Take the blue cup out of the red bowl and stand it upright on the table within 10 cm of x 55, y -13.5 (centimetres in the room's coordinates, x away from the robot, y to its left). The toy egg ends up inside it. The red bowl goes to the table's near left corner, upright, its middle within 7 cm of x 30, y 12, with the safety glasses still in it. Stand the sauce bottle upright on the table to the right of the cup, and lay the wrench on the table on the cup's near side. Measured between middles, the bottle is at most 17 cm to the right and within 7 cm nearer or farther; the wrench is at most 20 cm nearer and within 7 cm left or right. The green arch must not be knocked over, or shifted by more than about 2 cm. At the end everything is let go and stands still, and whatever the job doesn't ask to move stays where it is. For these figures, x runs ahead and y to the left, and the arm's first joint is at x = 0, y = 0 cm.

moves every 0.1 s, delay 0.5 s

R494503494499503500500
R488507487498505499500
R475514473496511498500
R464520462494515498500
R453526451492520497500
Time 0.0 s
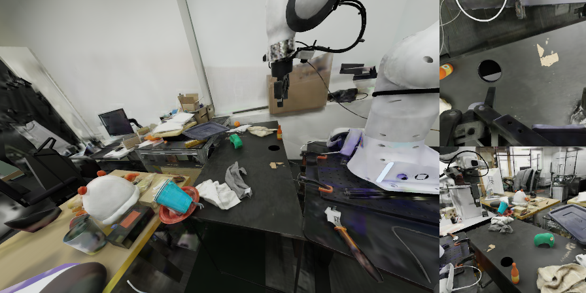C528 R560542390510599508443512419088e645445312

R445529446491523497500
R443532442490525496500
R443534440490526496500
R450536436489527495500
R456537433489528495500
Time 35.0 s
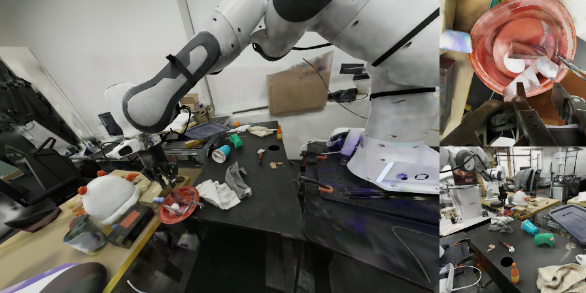C528 R428580332499600494600501495034e543480350

R491509505
R492506504
R495502503
R497499502
R499497501
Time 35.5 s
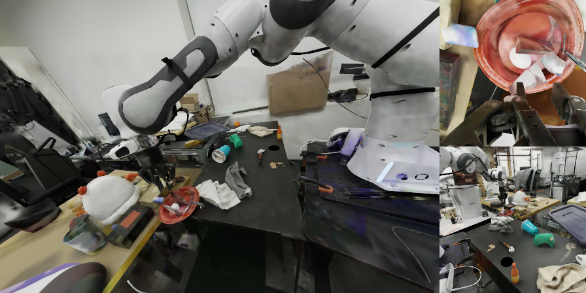C528 R426581332499600492600501495034e542483350

R501497501
R502499501
R503500502
R503500502
R503499501
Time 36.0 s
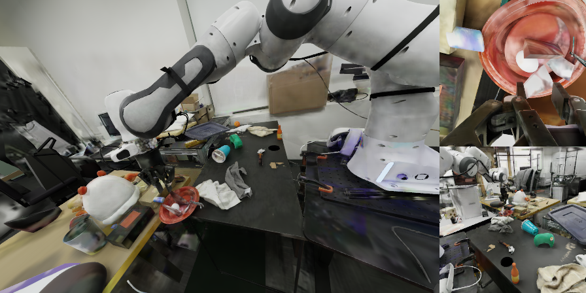C528 R423583332498600491600501494034e540487350

R503499500
R503499500
R503499500
R503499500
R503499500
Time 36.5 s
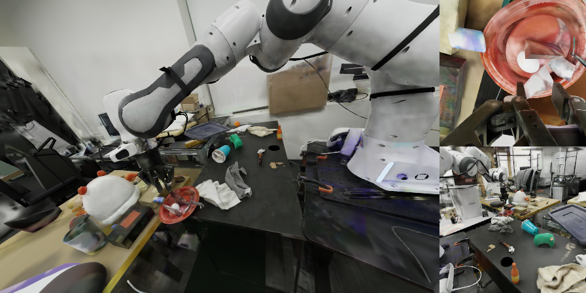C528 R423583333498600492600502494034e540487349

R503499500
R502499500
hold
hold
hold
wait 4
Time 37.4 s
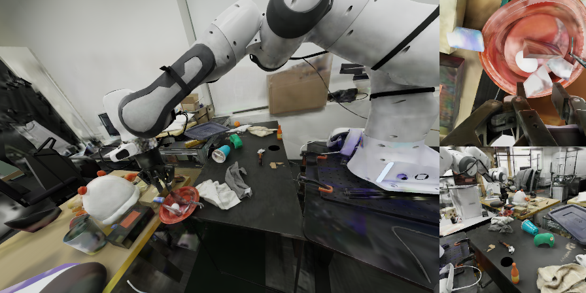C528 R424583333498600492600501495034e540486349

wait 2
R499507498500499500515
R499514498500498500515
R498523497500498501513
R496530497
R494536497
R493539497
R492539497
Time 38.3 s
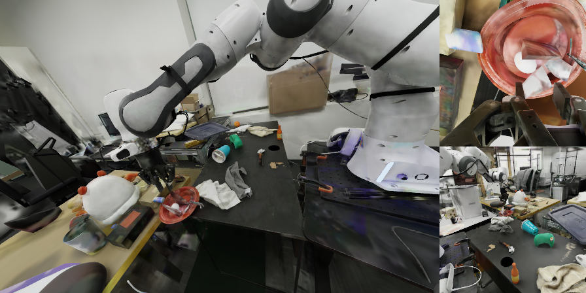C528 R424583333499600492600501495041e540486350

R491538497
R491528497
R490526498502498502500
R489523498502498502500
R489521499502498502500
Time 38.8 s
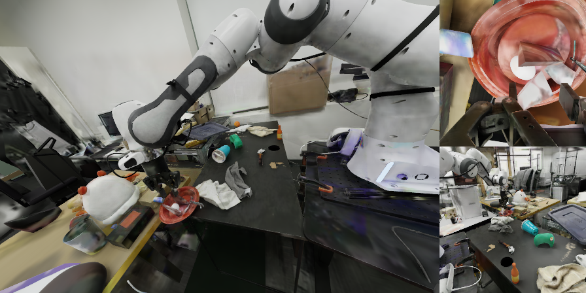C528 R426592332499600491600500495049e539489350

R488520499502498502500
R487519500502498502500
R486518500503498503500
R486516500503498503500
R486515500503498503500
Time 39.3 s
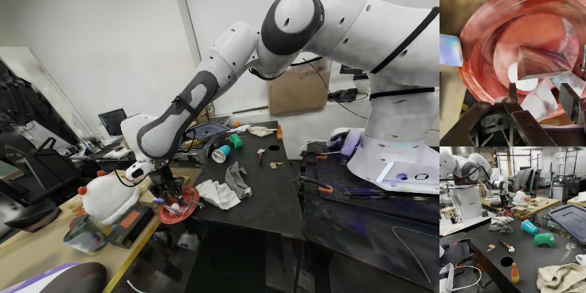C528 R426601331500600490600500495049e538493350

R487516500503498502500
R487518501503498502500
R488518501503498502500
R489517501503498502500
R489514501502498502500
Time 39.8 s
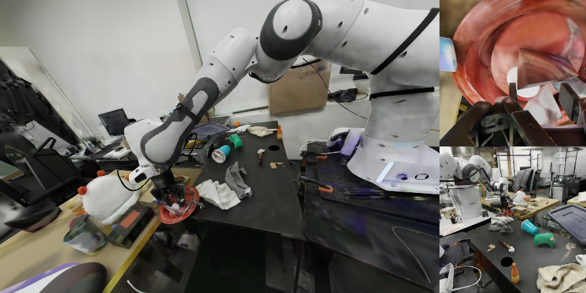C528 R427605330500599490600500495049e537495350

R487510501503498502500
R487508502503498502500
R487508501503498502500
R489507501502499502500
R490503502
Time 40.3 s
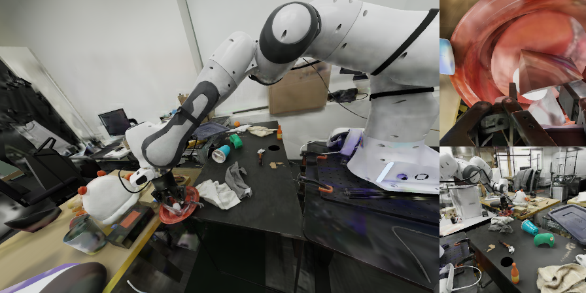C528 R427607330500599490600499495049e537496349

R492499503
R494496504
R497495503
R500497501
R502499500
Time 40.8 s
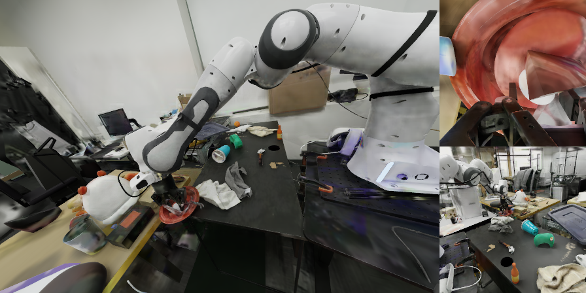C528 R425610329499600491600500497049e536499348

R504500499
R504500499
R504500499
R504500499
R504500499
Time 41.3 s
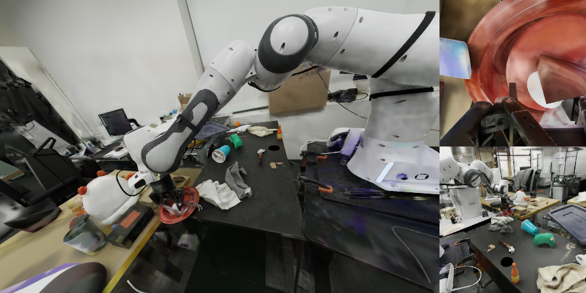C528 R422609331497600492600502496049e535501348

R503500500
R503500500
R502499500
R502499500
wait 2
R501498500
R501498500
R501498500500500500460
R501498500500500500460
R501498500500500500460
R501498500500500500463
R501499500500500500465
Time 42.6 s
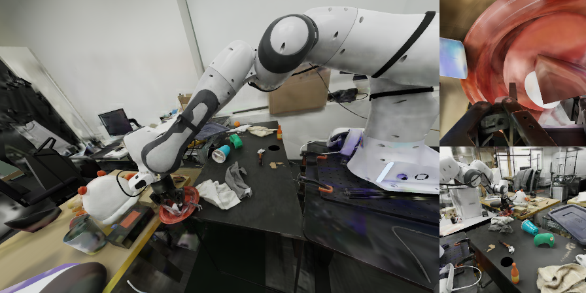C528 R423610330498600492600502496049e535501348

R501499501500500500465
R500500501500500500465
hold
hold
hold
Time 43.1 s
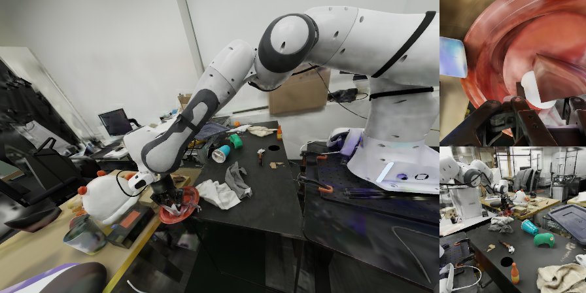C528 R423610330498600492600502496035e535501348

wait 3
R495495502
R491490504
R487484507
R483479509
R483469506
R485462502
R489454498
R493449496
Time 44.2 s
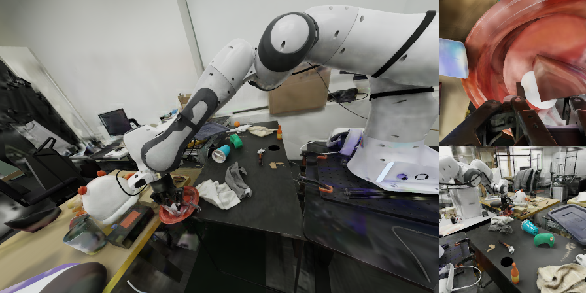C528 R423608331498600492600501496035e536500348

R505456511505502498490
R517466527511505496490
R531487548520509493490
R542505563527512491490
R548516570531514490490
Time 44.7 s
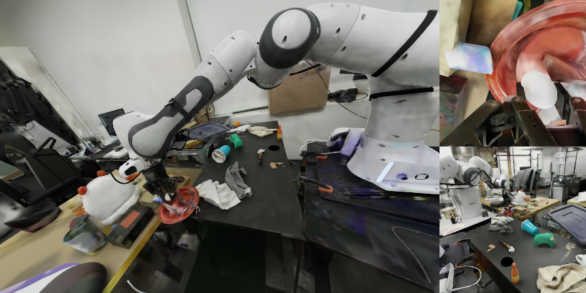C528 R419596335498600494600502496035e536498348

R550520571533514491490
R550519571534514491490
R549516570534513492490
R547513568533513492490
R545512567533513492490
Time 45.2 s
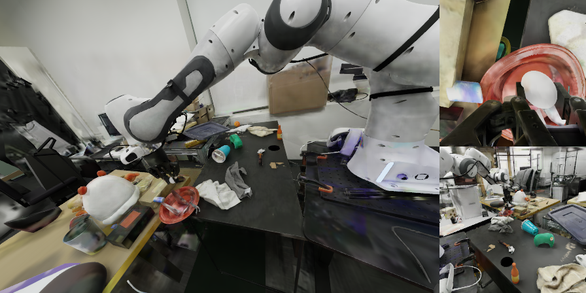C528 R427587350505599512599496488035e539489347

R541512563532512493490
R536515559531511494490
R528516549528509495490
R521516541525507496490
R511513528519505498490
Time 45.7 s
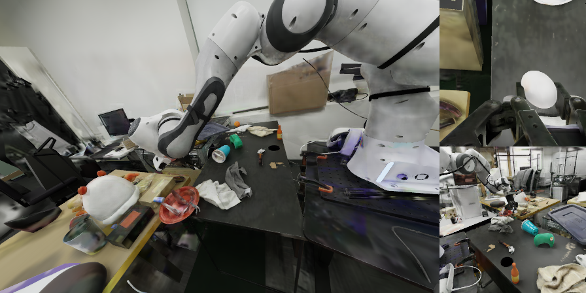C528 R447595380524584549595491469035e539487345

R503509519515503499490
R494504507511501500490
R488502499508500501490
R484501494505499502490
R483501493504499502490
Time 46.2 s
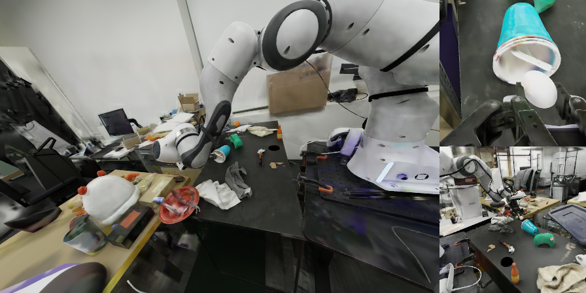C528 R465600404541560568588494453035e537492344

R484502493504499502490
R485503494504499502490
R487504495503499502490
R489502497502499502490
R492499499
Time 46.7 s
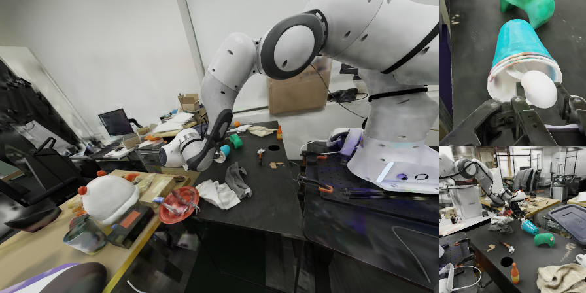C528 R468601409544554572587495450035e536496343

R495497501
R498497502
R500498501
hold
R502501499
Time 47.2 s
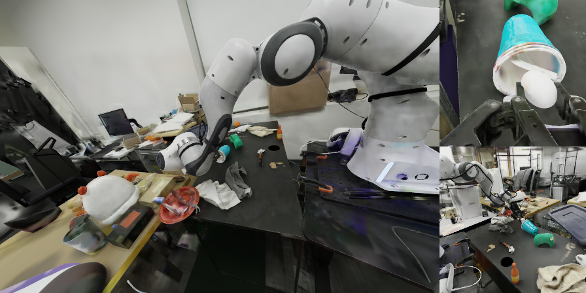C528 R465602407543552574587498451035e535499342

R502501499
R502501499
R502501499
R502501499
R502501499
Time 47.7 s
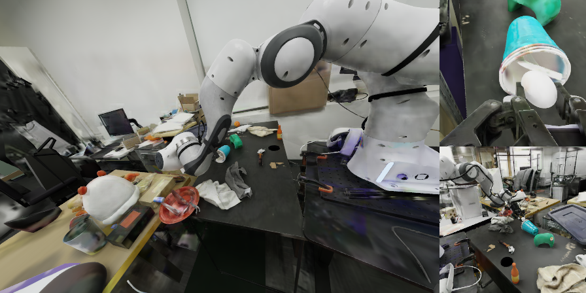C528 R464601408542552574587499451035e535500342

R502501499
R502501499
R502501499
R502501499
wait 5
R505501504500498500490
R510504509500496500490
R512507514500495501490
R513509518500495501490
R512510521501497502490
R511510522501498502490
R509510522502499503490
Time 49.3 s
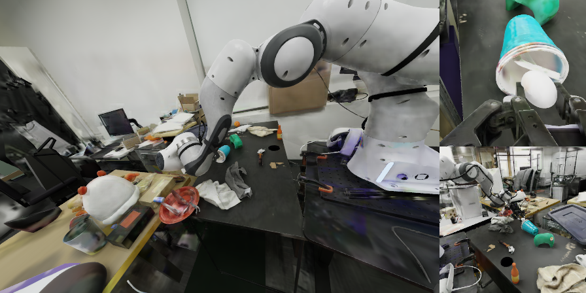C528 R465602408543552574587498451035e535500342

R507510520502499503490
R504507515502499503490
R502506513502499503490
R500505512503499503490
R499504512503498503490
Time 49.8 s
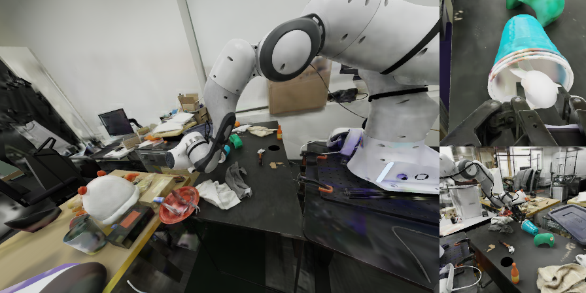C528 R471606413541553574589496454035e536497345

R498504510503498503490
R499504510503499503490
R499505511502499503490
R499505512502499503490
R498505512502499503490
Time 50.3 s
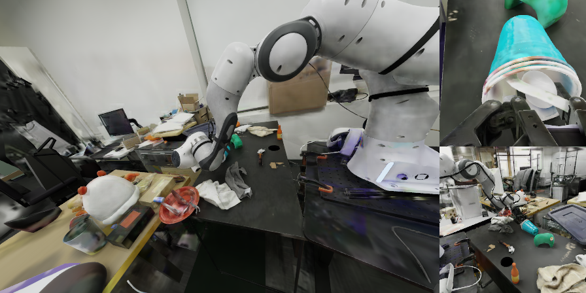C528 R474609418541553574589496454035e536497347

R497504510503499503490
R496503508503499503490
R495502506503499503490
R495502505503499503490
R495502505503499503490
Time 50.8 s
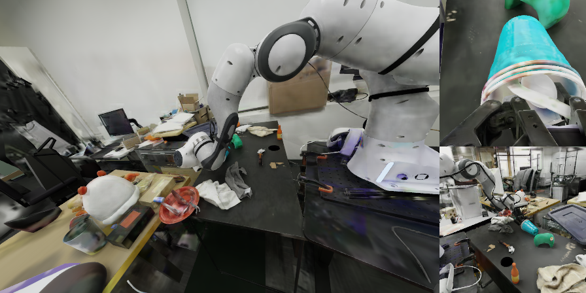C528 R475610419541553574589496454035e536497348

R495502505503498502490
R496502505502499502490
R497502503
R498502502
R498501500
hold
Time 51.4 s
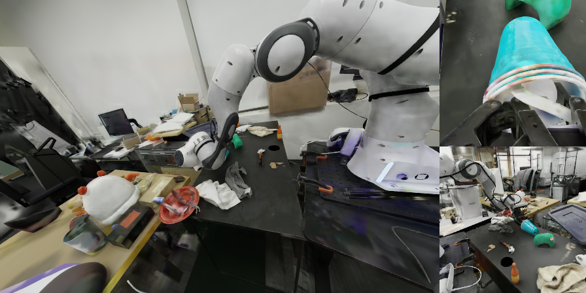C528 R475611421541553574589497454035e536497348

hold
hold
hold
hold
hold
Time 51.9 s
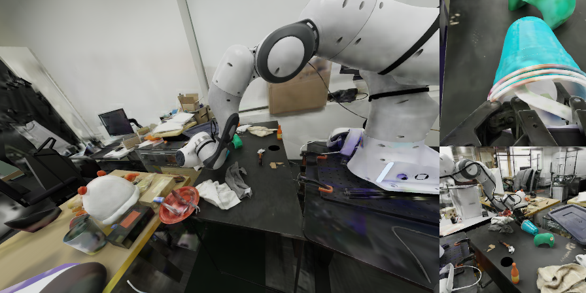C528 R474611422539553575589499454035e536497348

hold
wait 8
R503499500500500499514
R504499499500500499507
R504499499500500499507
R504499499
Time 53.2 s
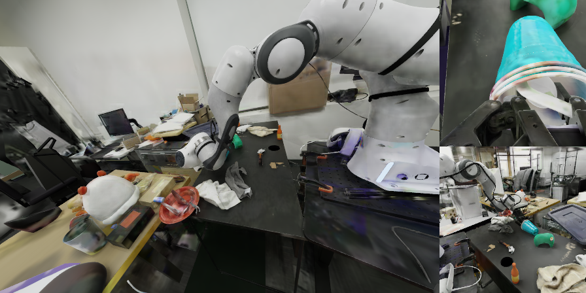C528 R474611422539552576589499455035e536498348

R501495494
R498491488
R494486481500501500500
R491481475
R482475477499506507500
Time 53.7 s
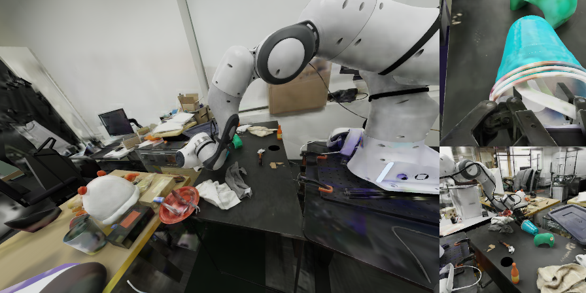C528 R474611422539552576589499455041e536498348

R476471480499510514500
R475472490499514519500
R477476498499516521500
R483483501498515518500
R488489502498513515500
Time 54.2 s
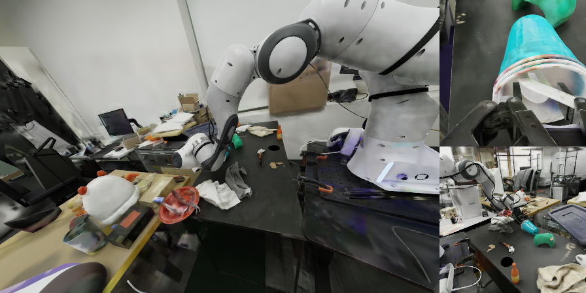C528 R471609418538552576589500455041e536498346

R494495499498509510500
R498499496498506506500
R500502493497504503500
R501503492497503502500
R501503493497502502500
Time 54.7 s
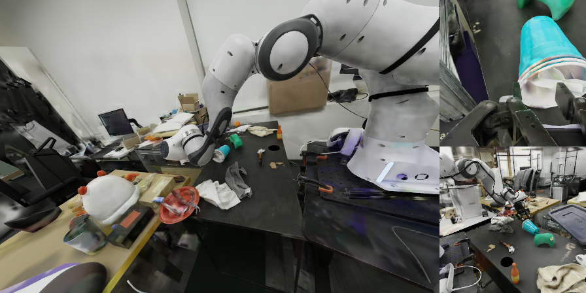C528 R461600417536559573581519445041e536496346

R501503493497502502500
R501502494498502502500
R501500496
hold
hold
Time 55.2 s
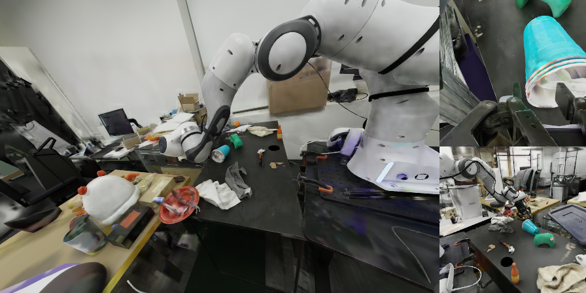C528 R460599418536560571577524441041e536496347

hold
hold
hold
hold
hold
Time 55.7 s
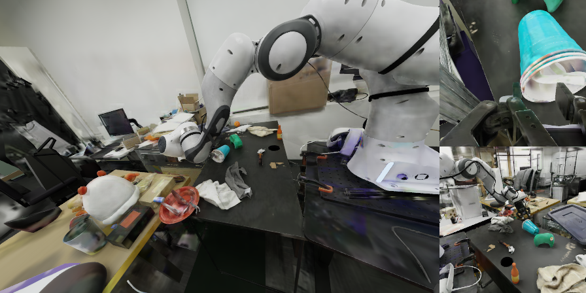C528 R460600417536562569576524439041e536496347

hold
hold
hold
hold
hold
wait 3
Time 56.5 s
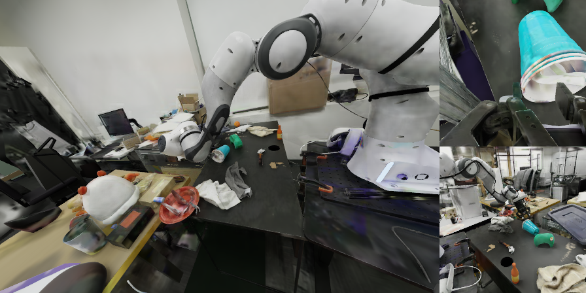C528 R460600417536563569575524439041e537496348

hold
hold
R498504507500502500486
R496507512500504500486
R498511518500505500489
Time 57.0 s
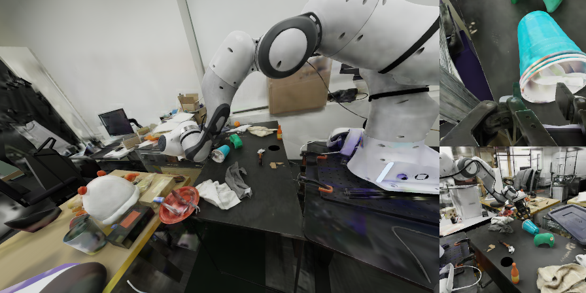C528 R460600417536563569576524439041e537495348

R499515521500504499500
R499515517501503499500
R499516515
R498515512
R497514511
R495512511
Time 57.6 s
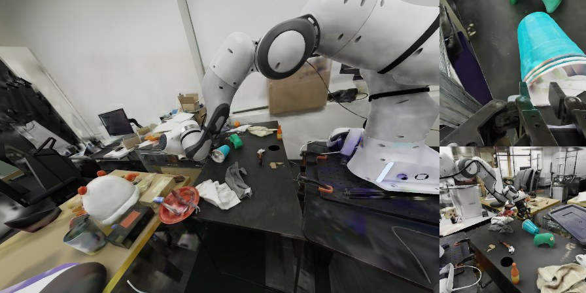C528 R461600419537564568574524437027e537496349

R495511511
R495511512
R495511512
R496512512
R495510510
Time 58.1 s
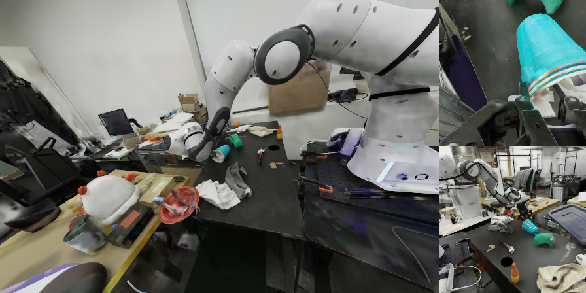C528 R463604423539563567572523435027e536499351

R494508508
R493507507
R492506506
R492505505
R493502504
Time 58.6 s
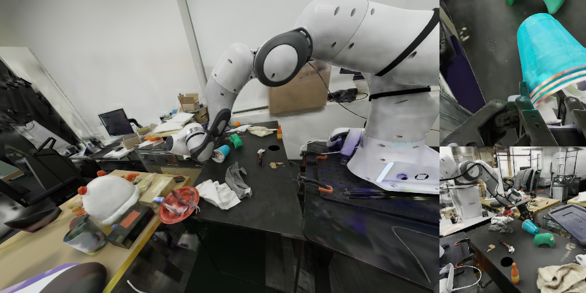C528 R465606425539564566572523435027e536500352

R494499503
R496497502
R498496500
R501496499
R503497499
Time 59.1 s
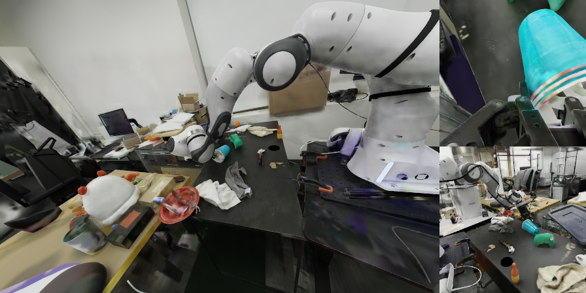C528 R464609426539563567572524435027e536502353

R504498499
R504498499
R503498499
R502498499
R502498498
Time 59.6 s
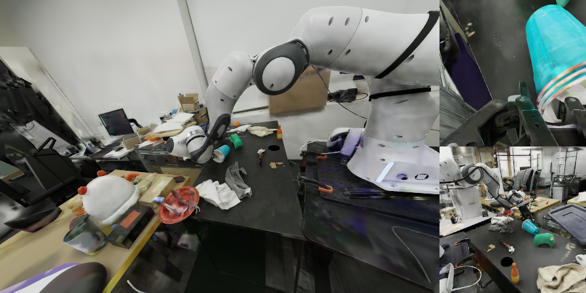C528 R462608427538563567573525436027e536504353

R501499498
R501499498
hold
hold
hold
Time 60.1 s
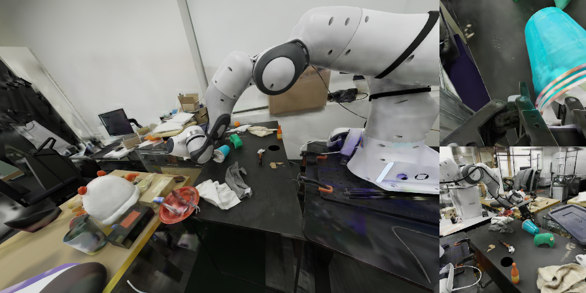C528 R463608427539563567573524436027e536504353

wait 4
R501499500500500500472
R501499500500500500472
R501499500500500500475
R501500500500500500484
R501500500500500500493
R500500500500500500493
R500499500500500500493
hold
hold
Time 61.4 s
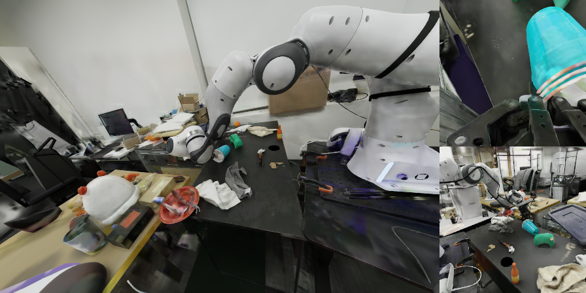C528 R463608427539563567573524436007e536504352

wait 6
R500491501495500503493
R501482502490500506493
R506471502479500511493
R512463502471500515493
R522461501465500518493
R531462500464499519493
R536467498464499520493
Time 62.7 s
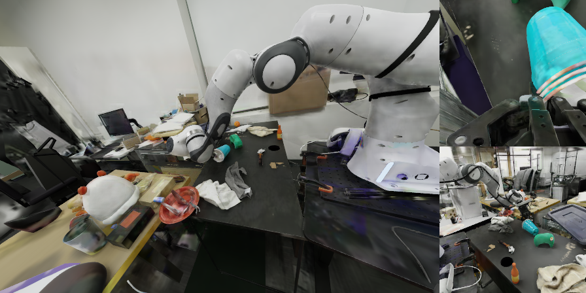C528 R463607427539563567573524435007e537501353

R539472496464498520493
R539477498465498521493
R538480501466498521493
R538486505467499521493
R537491508468499522493
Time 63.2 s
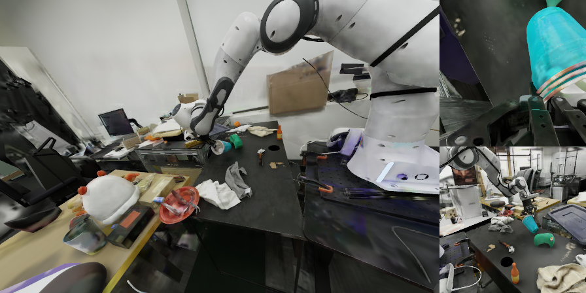C528 R468595429527588540568512428007e549480364

R537498511468500522493
R538503513468500522493
R535506513470500521493
R529507514472500520493
R515510512479500516493
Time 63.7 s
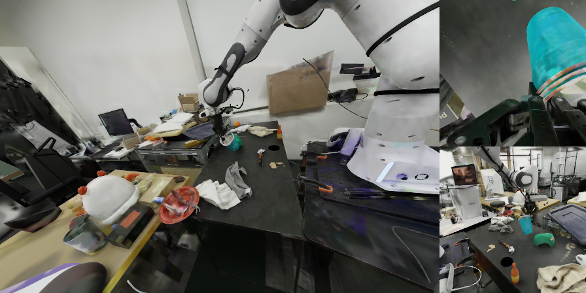C528 R484587429505600494567493426007e570465377

R502512512486500512493
R490511511492500509493
R484508511496500507493
R483506512498501506493
R485506515499501505493
